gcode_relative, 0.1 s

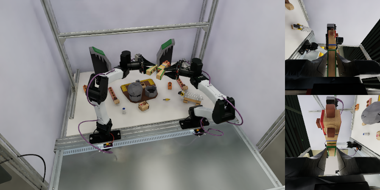R 190 -123 338, 48 88 3, -3 5 -100, 31. L 250 -60 337, 3 -100 -4, 5 -4 100, 31. Camera -687 178 999, 72 -13 -69, -18 -98 0

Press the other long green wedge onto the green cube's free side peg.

T1 G91 G1 X0.0 Y0.0 Z0.0 A0.0 B0.0 C0.0 S0.0
T2 G91 G1 X-3.9 Y-1.8 Z0.6 A0.0 B0.2 C-0.5 S0.0
